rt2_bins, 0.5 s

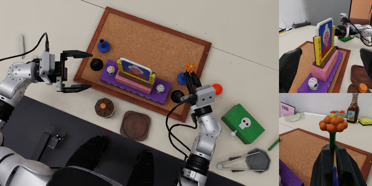R 415 -100 114, 77 63 1, 63 -77 -1, 7. L 291 160 196, 42 -91 0, -91 -42 1, 81. Camera 147 -46 849, 21 8 -97, 37 -93 0

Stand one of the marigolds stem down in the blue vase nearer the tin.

0 128 127 114 128 129 128 240 128 128 128 128 128 128 0
